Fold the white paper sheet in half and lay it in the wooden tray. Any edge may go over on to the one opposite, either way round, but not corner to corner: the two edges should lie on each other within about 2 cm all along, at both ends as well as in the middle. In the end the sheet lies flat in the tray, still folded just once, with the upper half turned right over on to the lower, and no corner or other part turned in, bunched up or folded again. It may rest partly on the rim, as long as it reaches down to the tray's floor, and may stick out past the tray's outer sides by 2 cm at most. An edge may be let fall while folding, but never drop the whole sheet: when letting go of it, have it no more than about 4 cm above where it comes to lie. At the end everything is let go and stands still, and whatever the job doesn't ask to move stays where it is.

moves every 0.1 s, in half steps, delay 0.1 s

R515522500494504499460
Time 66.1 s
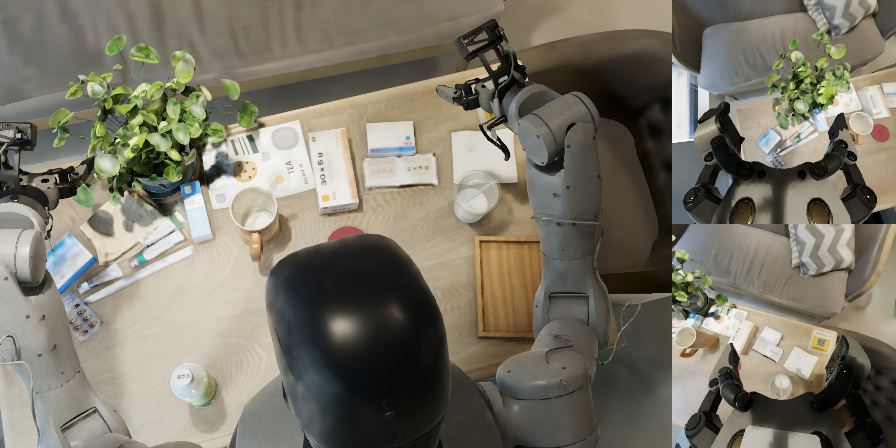C572 R555816425457558569584499554115e595823319 L389805381504556583600495499121e408819271

R527546501486510497460
R539562502483512496460e536488489
R539564502483512496460e546482489
R546566499484512492466
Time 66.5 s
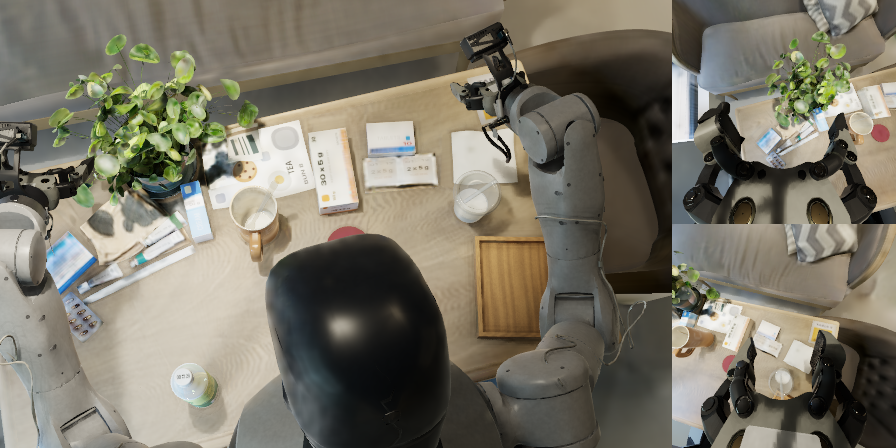C572 R562825426463565566588502547063e598823318 L389805381504556583600495499121e408819271

R540564498483512494481
R539566500481514493494
R539564500483512496500e531480500
R537562501483512496500e535476501
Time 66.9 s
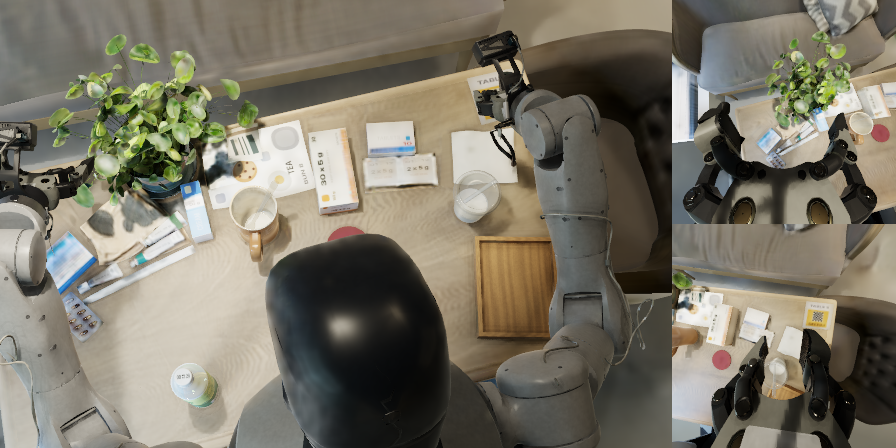C572 R570840425472575560593505538045e602821318 L389805381504556583600495499121e408819271

R548564500482512491500
R539560500483512494500
R539560502485512496500
R537562501483512496500e512484511
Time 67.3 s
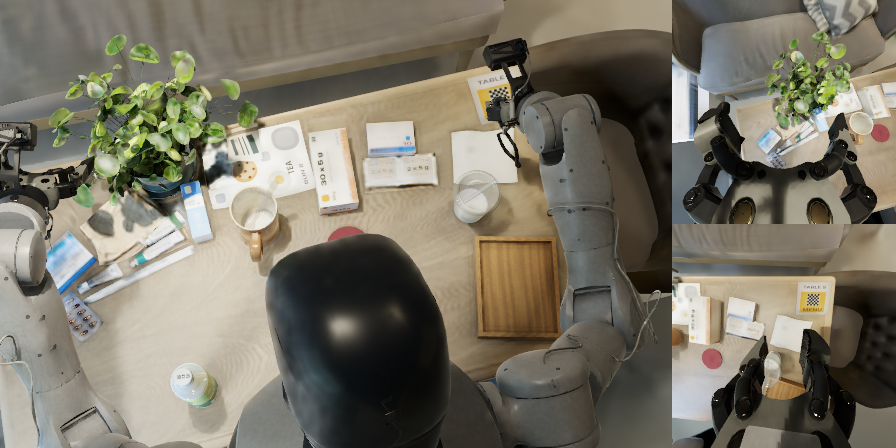C572 R578851425479582553595504530045e605818319 L389805381504556583600495499121e408819271

R535562501483512496500e511480513
R539560502483512494500
R535562501483514494500
R531562502485512494500
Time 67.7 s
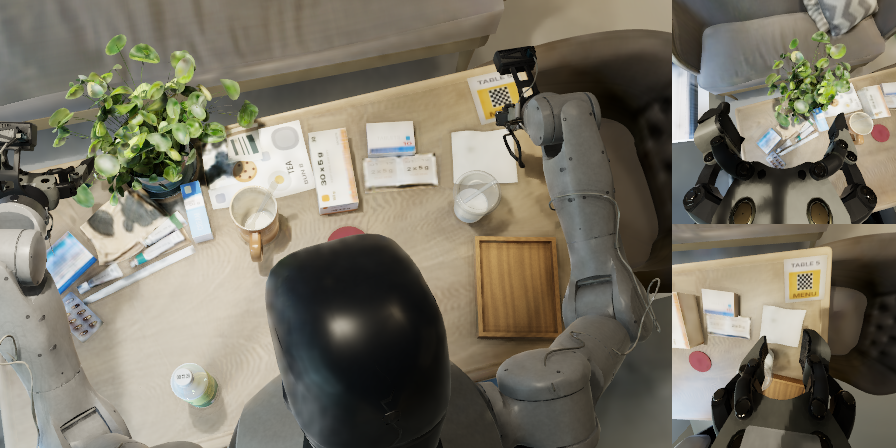C572 R586866425488590543598504519045e604816322 L389805381504556583600495499121e408819271

R527564501483512496500
R527564501483512496500e487486528
R520558501484510498500e487484528
R516536500490506498500
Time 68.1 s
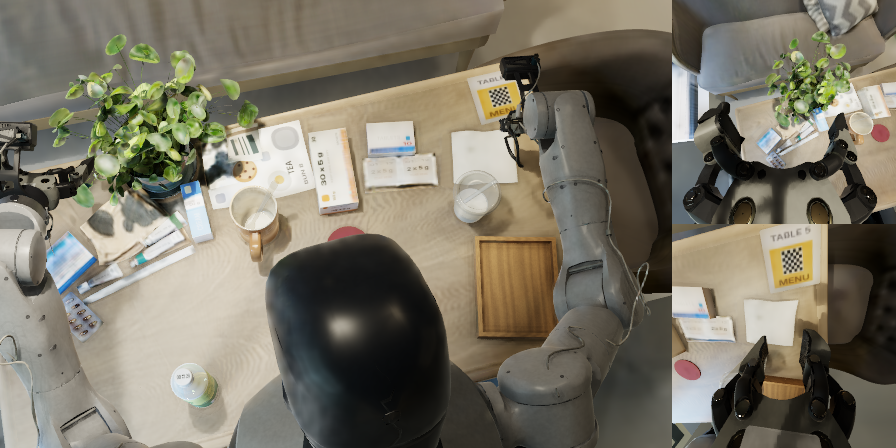C572 R591878424494594533599503512045e601814326 L389805381504556583600495499121e408819271

R508530502492506498500
R504532501492506498500
R502532500492506498500
R501524502494504499500
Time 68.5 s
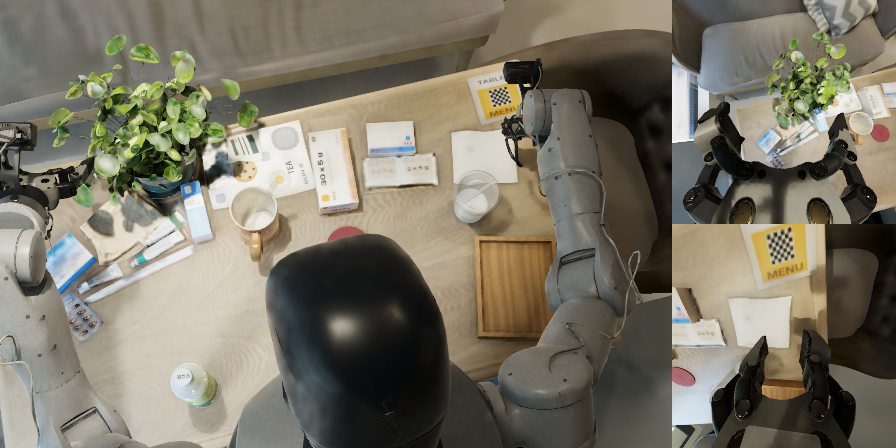C572 R593884424496596528600502507045e598813329 L389805381504556583600495499121e408819271

R501520502496504499500
R502516500
R500514500496502499500
R502514500e495488513
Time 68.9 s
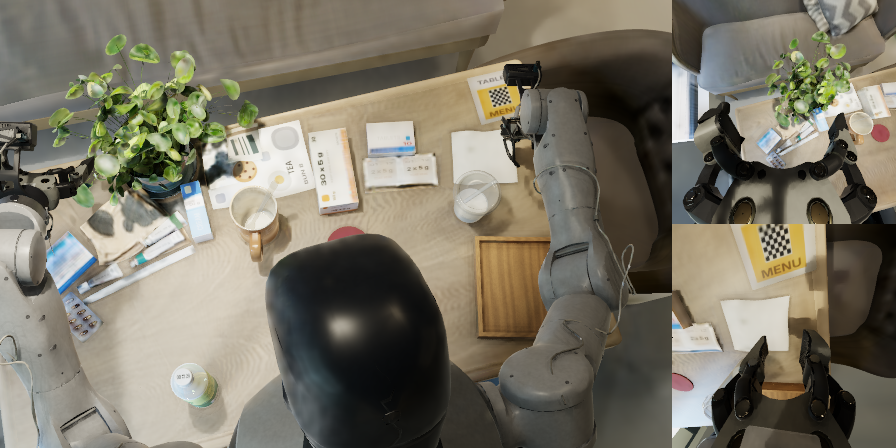C572 R594887424498596526600501505045e596812331 L389805381504556583600495499121e408819271

R500512502496502499500
R506512500497504497500
R502506500
hold
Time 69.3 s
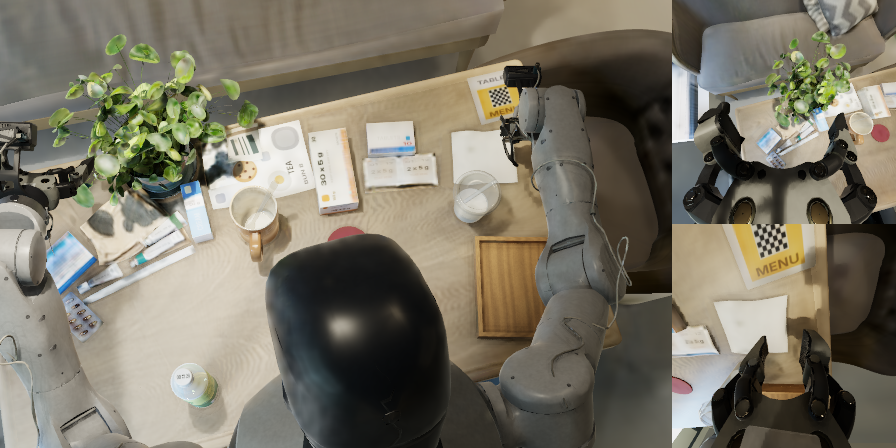C572 R594889424499597525600501504045e595811333 L389805381504556583600495499121e408819271

hold
hold
R505522497500498500500
R510540494
R509544490
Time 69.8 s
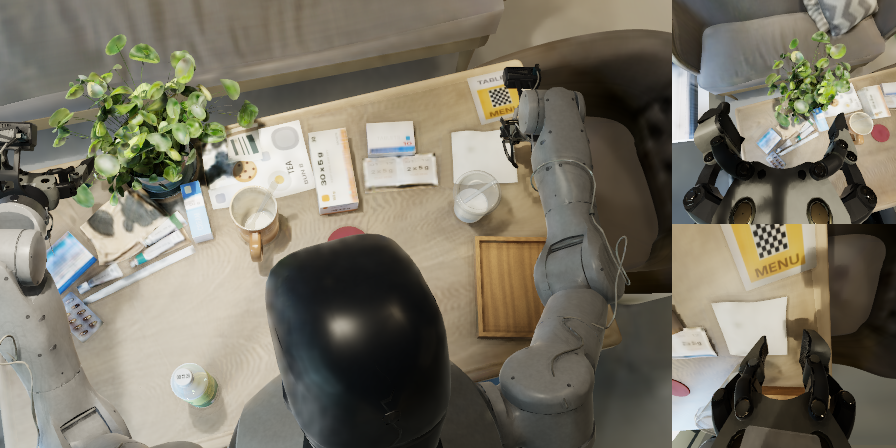C572 R595893424498597525600501504045e594811333 L389805381504556583600495499121e408819271

R506534493498498500500
R503518497
R500514498
R500516500
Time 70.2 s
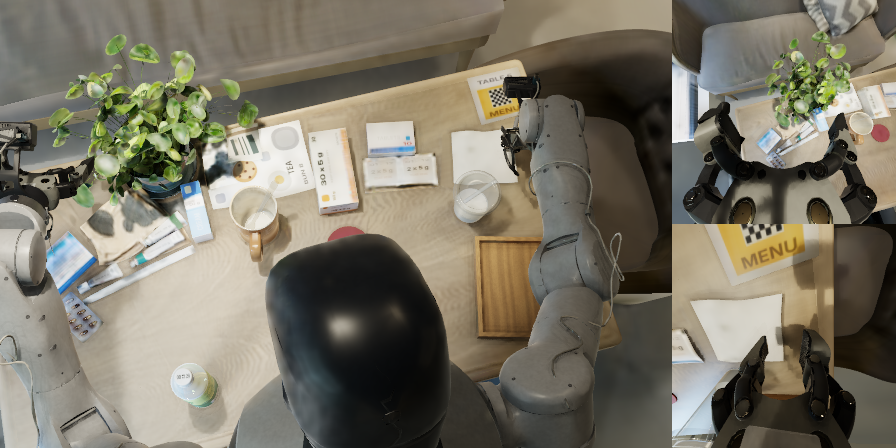C572 R596898423498597525600500505045e592811334 L389805381504556583600495499121e408819271

R498518500
R498514501
R498510501
R498510500
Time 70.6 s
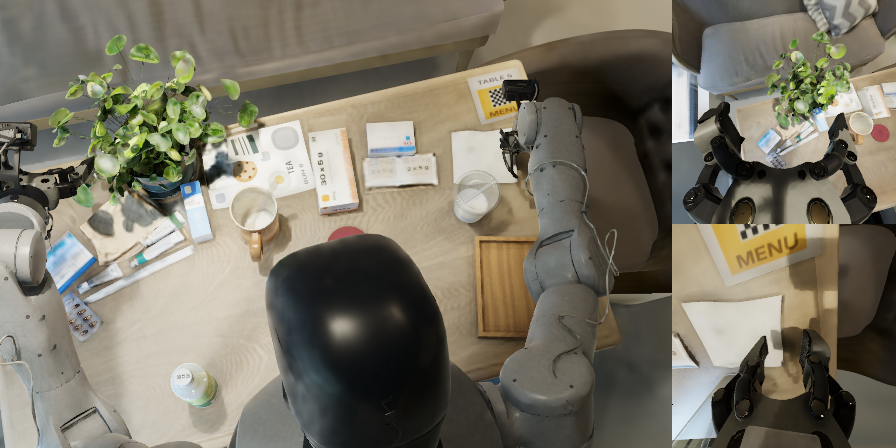C572 R596901423498597524600500505045e590811336 L389805381504556583600495499121e408819271

R498512500
R498510500
R498504500
hold
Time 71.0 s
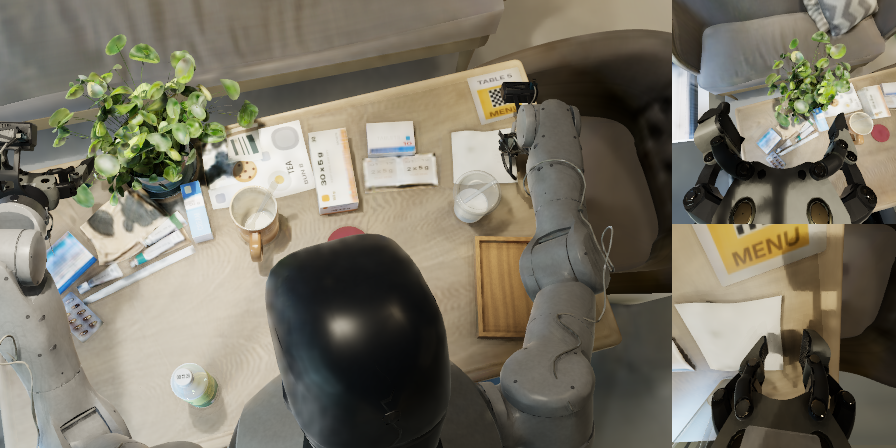C572 R596903423498597524600500505045e589810336 L389805381504556583600495499121e408819271

hold
hold
R500500500500500500460
R500500500500500500460
R500502500500500500469
